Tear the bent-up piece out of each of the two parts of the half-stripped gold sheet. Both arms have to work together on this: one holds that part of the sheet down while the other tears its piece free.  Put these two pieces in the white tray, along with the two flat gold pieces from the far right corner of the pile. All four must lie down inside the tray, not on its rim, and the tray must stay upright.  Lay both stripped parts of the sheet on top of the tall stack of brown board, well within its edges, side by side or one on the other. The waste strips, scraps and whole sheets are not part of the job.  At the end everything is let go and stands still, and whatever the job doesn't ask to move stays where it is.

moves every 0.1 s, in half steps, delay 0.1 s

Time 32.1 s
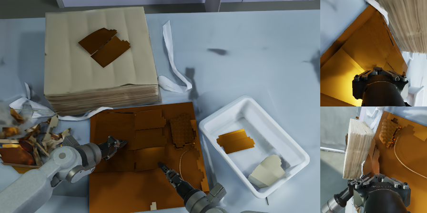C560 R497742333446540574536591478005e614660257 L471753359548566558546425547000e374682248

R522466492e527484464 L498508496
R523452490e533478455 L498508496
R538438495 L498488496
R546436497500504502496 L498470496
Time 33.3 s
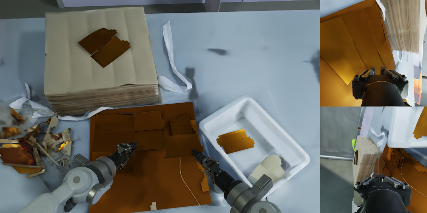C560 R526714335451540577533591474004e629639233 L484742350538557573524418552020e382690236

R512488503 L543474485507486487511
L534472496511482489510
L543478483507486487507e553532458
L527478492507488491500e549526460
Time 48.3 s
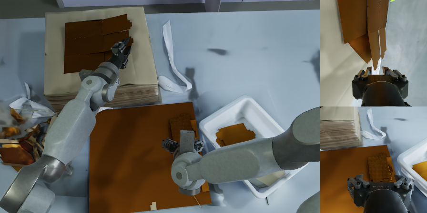C560 R519744355503575566600500496095e581618301 L471707446524521595490404524034e417685288

R498508494
R498506494
R500504496
R500502496
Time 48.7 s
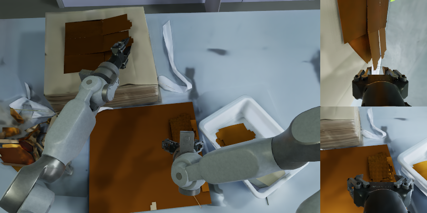C560 R519744355503576565600500497095e581619301 L471707446524521595490404524034e416685287

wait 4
R503512510508498501500 L497500486
R505524520514496501500 L492500475
R514540523518494499500 L491500459
R514542531522492498500e511570491 L490494451
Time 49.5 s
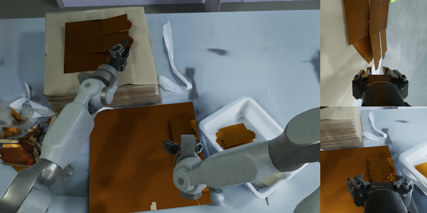C560 R519748359499569572600501500095e580623301 L469708442523522595490404525034e413687284

R514536521512496499500e523564484 L490470447
R515526513 L492448448
R503510520 L493434452
R501510518 L494436450502500498505
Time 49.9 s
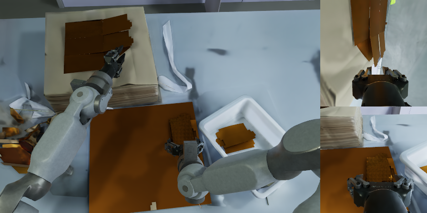C560 R521754362498565576600501502095e582632300 L466702431523522595490404525034e405690276

R499510514e513530489 L492440448500500498505
R499510514e517532487 L494436448
R507508510 L498456470e488508479
R505504510 L497462464502502500520e490510475
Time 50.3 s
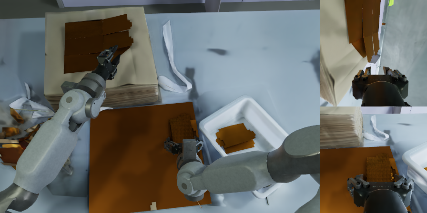C560 R521756364498565576600501502095e583636299 L463691422523522595490404525042e398690269

R503502510 L492464448500502500520
R501506510 L484450443502500500514
R501504508e508516493 L493462464
R500500504e509516491 L497468460502502500527
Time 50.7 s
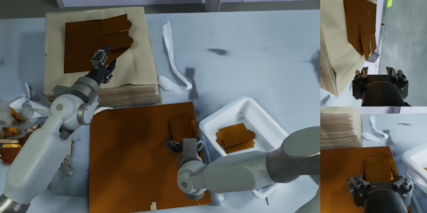C560 R520757365498565576600501502095e584637298 L461685413523522595490404525062e393691263

R506502502 L488468447500502500527
R504500502 L484456439502500500518
L493468462502500500505e490504475
R504500502502500498460 L497470460502502498518e492504475
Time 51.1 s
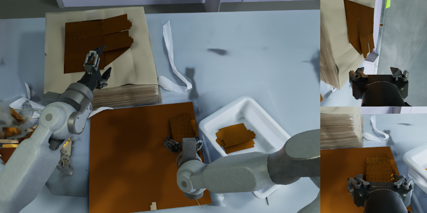C560 R520757365498565576600501502095e585638297 L458680405523522595490404525084e389690258

R504500502502500498460 L488464449500502498518
R502504498500500500460 L491472463500500500513
R502504496498500500460e506508496 L501482488
R500504496498500500460 L504500498
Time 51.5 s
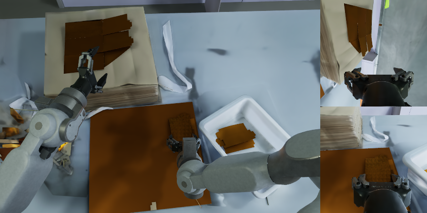C560 R521756366498564576600500502079e585638297 L456675398523522595489404525101e387690255

R500504496500500500460 L504500498
R500492494
R498480494
R493454490
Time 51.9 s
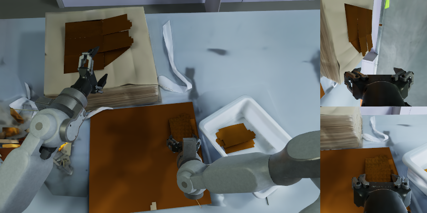C560 R521755364499565576600500502079e586636297 L457675398523522595490404525101e387690255

R489428491
R488434495e525474490
R488432497e529478486
R496432496
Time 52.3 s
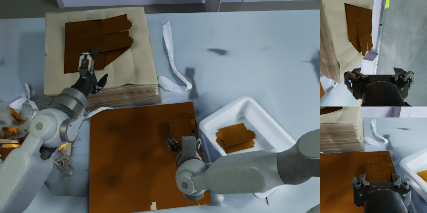C560 R520745361499566575600499502079e589632296 L457675398523522595490404525101e387690255

R494432498
R496444500
R496462502
R496466504
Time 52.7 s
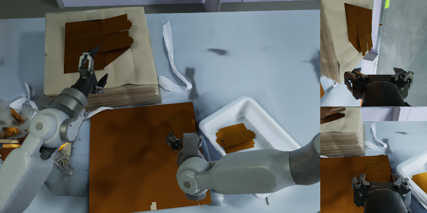C560 R519736360498566575600500502079e593627294 L457675398523522595490404525101e387690255

R498466504
R499464508e517494489
R499470508e515498489
R498474506
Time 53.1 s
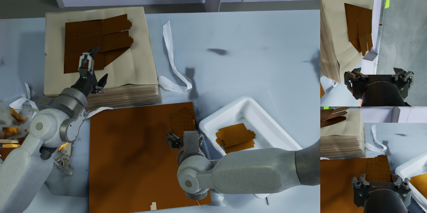C560 R520732360499565576600500502079e595625293 L457675398523522595490404525101e387690255

R498476504
R498474506
R499474508
R499476508
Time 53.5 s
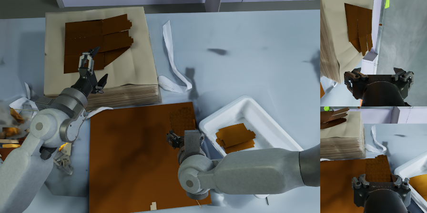C560 R520730359498566575600500502079e596625292 L457675398523522595490404525101e387690255

R499480508
R499486508
R499486508
R499486508
R499486508
